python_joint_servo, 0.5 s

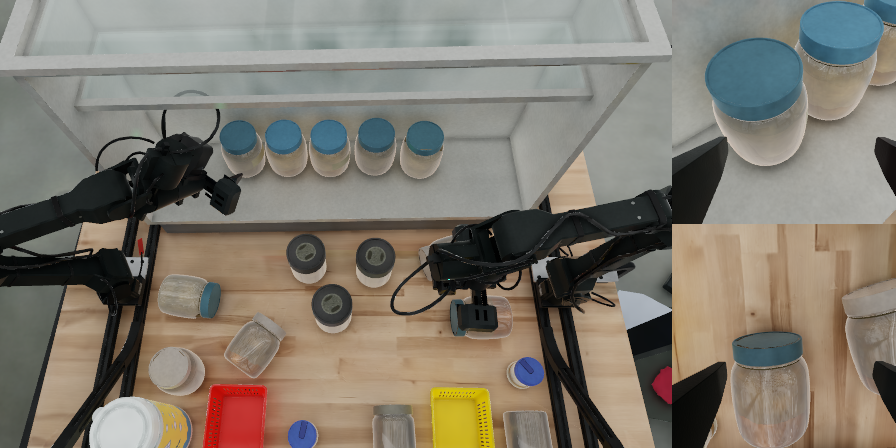R joints 8 76 65 -73 1 10, -32 -231 168, 0 12 -99, 100 -3 0, 79. L joints 30 56 45 -28 -20 -14, 198 228 229, 66 -46 -59, -59 -80 -3, 79. Camera -300 -21 1051, 41 3 -91, 1 -100 -2
right.servo_j([0.148, 1.325, 1.138, -1.271, 0.019, 0.178])
right.gripper.move(0.079)
left.servo_j([0.522, 0.976, 0.789, -0.497, -0.356, -0.240])
left.gripper.move(0.079)

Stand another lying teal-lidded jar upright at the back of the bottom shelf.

right.servo_j([0.210, 1.699, 1.201, -1.324, -0.052, 0.188])
right.gripper.move(0.080)
left.servo_j([0.227, 0.665, 0.827, -0.843, -0.137, -0.085])
left.gripper.move(0.080)
